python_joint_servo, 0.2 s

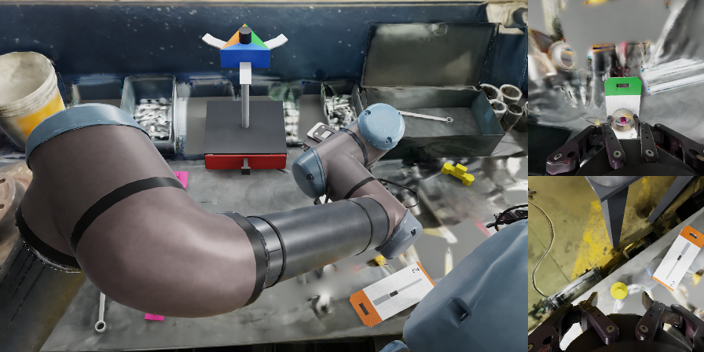R joints 40 -98 140 -131 -90 -17, 311 -478 61, 0 1 -100, 54 84 0, 87. L joints 34 -47 80 -128 -72 -71, 593 -192 28, 32 10 -94, -28 96 0, 46. Camera 5 3 847, 59 -4 -81, -3 -100 3
right.servo_j([0.691, -1.719, 2.444, -2.284, -1.572, -0.297])
right.gripper.move(0.087)
left.servo_j([0.587, -0.822, 1.390, -2.239, -1.249, -1.243])
left.gripper.move(0.046)

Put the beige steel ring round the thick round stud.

right.gripper.move(0.088)
left.servo_j([0.586, -0.818, 1.395, -2.246, -1.248, -1.244])
left.gripper.move(0.064)
